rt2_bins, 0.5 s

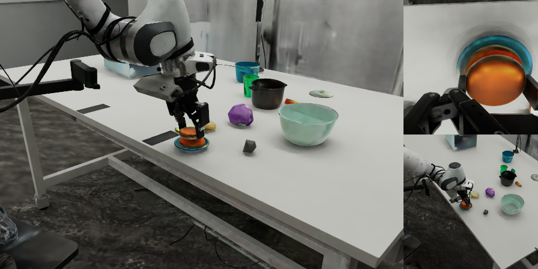R 689 -228 47, 18 -8 -98, 35 94 -2, 65. Camera -111 -648 430, 83 40 -40, 44 -90 0

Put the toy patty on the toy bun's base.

0 127 127 125 128 129 128 182
